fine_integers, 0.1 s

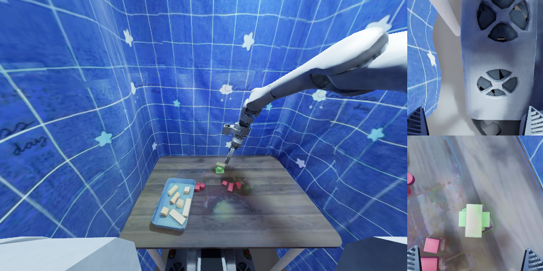R 461 -131 165, 8 22 -97, 93 -37 0, 118. L -89 241 -283, 7 2 -100, 1 -100 -2, 119. Base. Camera -121 23 648, 87 1 -49, 0 -100 -1
46096,-13123,16539,-24750,-16771,-2948,11802,-8890,24096,-28316,-31184,-93,-1119,11909,0,0,0

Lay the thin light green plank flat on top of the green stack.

done
